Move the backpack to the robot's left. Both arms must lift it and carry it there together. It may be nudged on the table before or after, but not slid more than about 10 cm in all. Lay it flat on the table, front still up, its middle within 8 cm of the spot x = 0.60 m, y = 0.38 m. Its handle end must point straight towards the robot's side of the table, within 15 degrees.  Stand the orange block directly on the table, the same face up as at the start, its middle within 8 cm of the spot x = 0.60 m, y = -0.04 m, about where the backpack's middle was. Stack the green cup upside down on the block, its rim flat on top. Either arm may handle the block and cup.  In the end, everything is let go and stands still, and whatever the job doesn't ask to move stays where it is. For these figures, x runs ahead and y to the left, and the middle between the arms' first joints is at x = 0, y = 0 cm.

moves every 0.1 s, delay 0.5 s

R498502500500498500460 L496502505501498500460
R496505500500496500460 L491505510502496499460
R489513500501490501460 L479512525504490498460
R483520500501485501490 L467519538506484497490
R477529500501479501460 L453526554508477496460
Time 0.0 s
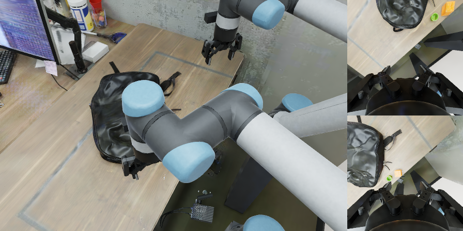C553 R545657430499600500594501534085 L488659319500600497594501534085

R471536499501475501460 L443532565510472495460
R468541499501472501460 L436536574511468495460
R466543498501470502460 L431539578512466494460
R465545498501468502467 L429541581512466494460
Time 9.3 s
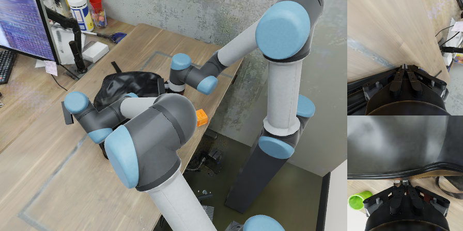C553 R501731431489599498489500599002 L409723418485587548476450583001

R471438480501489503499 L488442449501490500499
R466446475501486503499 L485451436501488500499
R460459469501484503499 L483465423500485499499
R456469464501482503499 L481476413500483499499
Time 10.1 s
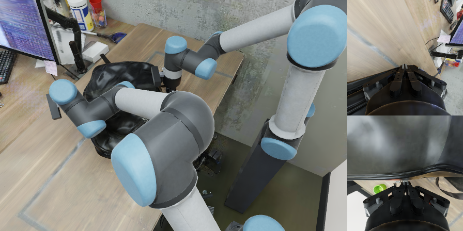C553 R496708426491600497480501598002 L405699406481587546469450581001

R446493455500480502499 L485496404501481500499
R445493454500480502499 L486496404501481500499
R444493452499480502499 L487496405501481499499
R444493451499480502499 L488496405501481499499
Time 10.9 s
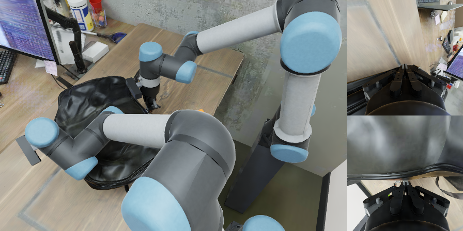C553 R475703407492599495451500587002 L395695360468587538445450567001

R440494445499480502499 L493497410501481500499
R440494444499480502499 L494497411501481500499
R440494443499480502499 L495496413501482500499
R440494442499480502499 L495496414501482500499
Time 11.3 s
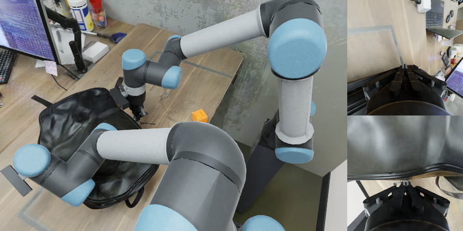C553 R462703396493599493437501578002 L391695336462587532435450557001

R444494445499481502499 L497496421501483500499
R448494447499482502499 L497497428501484500499
R455494454499485501499 L499497440501486500499
R461494459499487501499 L499497450501489500499
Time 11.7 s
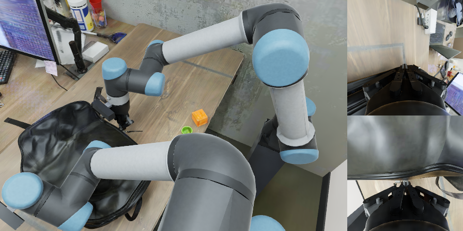C553 R449703384494599492425501566002 L389695314457587526426450546001

R470494467499490501499 L500497463501492500499
R477494474499492501499 L500496474501494500499
R485494481499495501499 L501496485501496500499
R490494486499497501499 L501496493
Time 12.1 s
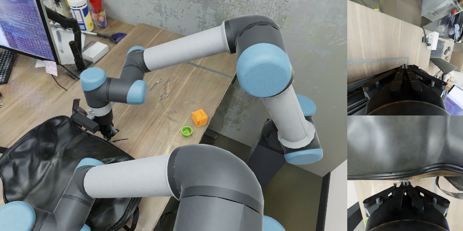C553 R436703373495599491416501554002 L388695294454587519420450534001

R494494489 L501496498
R496494491 L501497501
R497494492 L501497502
R497494493 L501497503
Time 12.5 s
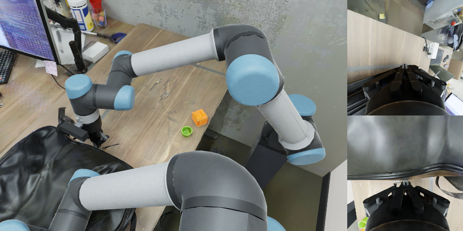C553 R429703366496599490412501547002 L387695283453587515418450527001

R497494493 L501497503
R497494494 L501497504
R497494494 L501497504
R497495494 L501497504
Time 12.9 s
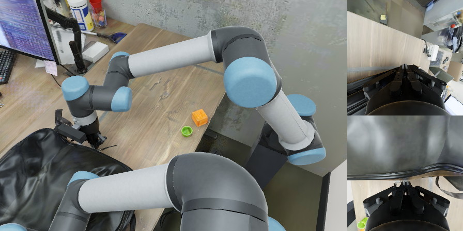C553 R428703364496599490411501546002 L387695281452587514417450526001

R497495494 L501497504
R497495493 L501497504
R497494493 L501497504
R497494494 L501497504
R497499494 L501502504
R497504494 L501507504
R497519494 L501522504
R498533494 L502536504
R498549494 L502552504
R498560494 L502565504
R498561494 L502566504
R498558494 L502564504
R499545494 L502552504
R499534493 L502541504
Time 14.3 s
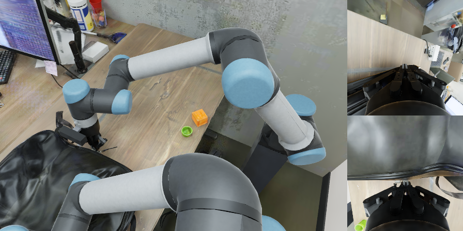C553 R427708364496599490411501546002 L387699281452587514417450526001

R498523494 L502530504
R498515494 L502521504
R498508494 L502514504
R498503494 L502509504
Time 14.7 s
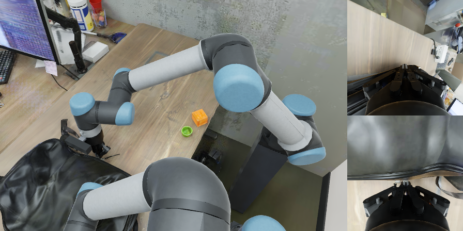C553 R427723364496599490411501546002 L387714281452587514417450526001

R498500494 L502505504
R498499494 L502503504
R498498494 L502502504
R498498494 L501501504
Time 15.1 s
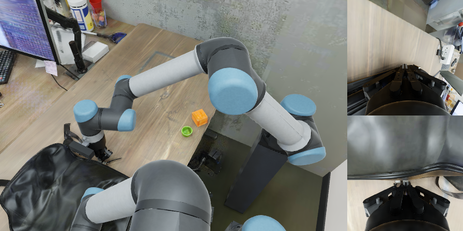C553 R427730364496599490411501546002 L387723281452587514417450526001

R498498494 L501501504
R498498494 L501501504
R498498494 L501500505
R498498494 L501500505
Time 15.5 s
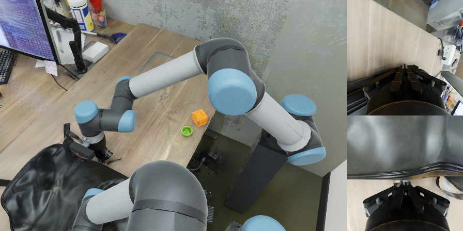C553 R427731364496599490411501546002 L387724281452587514417450525001

R498498494 L501500505
R498498494 L501500505
R498498494 L501500505
R498498494 L501500505
R498498494 L501500505
R500498496 L500500502
R501498499 L498500499
R504496505 L496498494
R507494510 L493495489
R507481510 L493482488
R506468510 L494470489
R505446508 L496448494
R505428507 L499429497
R517424512500503501540 L506421508
R528425517501505501540 L514419516
R550441528501510500540 L527429532
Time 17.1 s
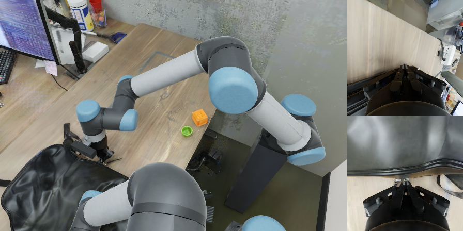C553 R429730365496599490411501545002 L386723279453587515417450526001

R570458537502513499540 L537440544
R586474545502517499540 L547451555
R597485549502519498540 L553458561
R603491552503520498540 L557463565
